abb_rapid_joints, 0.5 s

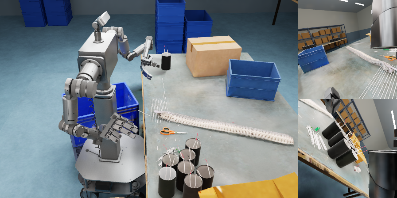R joints 86 -81 24 54 -98 -136 -20, 277 -440 262, 86 0 -51, -4 100 -6, 153, tips -101 -1 163, -206 -165 127, -185 -191 127, -52 -80 41, -35 -101 42. L joints -92 -63 -139 85 -96 -143 -12, 349 415 258, 95 -5 -30, 6 -94 33, 164, tips -105 6 160, -200 183 117, -178 207 118, -47 83 40, -29 104 40. Camera 503 -1621 1325, -9 82 -56, 99 11 0
T_ROB_R: MoveAbsJ [85.7,-81.3,23.6,54.0,-97.9,-135.7,-20.2], vmax, fine, tool0;
T_ROB_R: g_MoveTo 153.1;
T_ROB_R: Set_thumb [-101.1,-0.7,162.8];
T_ROB_R: Set_index [-205.5,-165.4,126.6];
T_ROB_R: Set_middle [-185.1,-191.2,126.8];
T_ROB_R: Set_ring [-51.6,-80.2,41.4];
T_ROB_R: Set_little [-34.5,-101.2,42.1];
T_ROB_L: MoveAbsJ [-92.3,-62.5,-138.9,84.7,-95.7,-143.2,-12.1], vmax, fine, tool0;
T_ROB_L: g_MoveTo 163.6;
T_ROB_L: Set_thumb [-104.9,6.0,160.2];
T_ROB_L: Set_index [-200.1,182.9,117.1];
T_ROB_L: Set_middle [-177.6,207.4,118.2];
T_ROB_L: Set_ring [-46.6,83.5,40.3];
T_ROB_L: Set_little [-28.8,103.8,39.8];

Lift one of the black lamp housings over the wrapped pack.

T_ROB_R: MoveAbsJ [92.9,-68.7,24.0,90.6,-93.3,-95.5,-71.2], vmax, fine, tool0;
T_ROB_R: g_MoveTo 117.6;
T_ROB_R: Set_thumb [-103.1,-16.2,160.1];
T_ROB_R: Set_index [-179.0,-143.8,144.5];
T_ROB_R: Set_middle [-158.1,-167.8,145.3];
T_ROB_R: Set_ring [-51.9,-80.3,40.7];
T_ROB_L: MoveAbsJ [-94.3,-69.4,-113.0,87.6,-84.3,-126.1,4.1], vmax, fine, tool0;
T_ROB_L: g_MoveTo 162.2;
T_ROB_L: Set_little [-29.0,103.9,39.2];
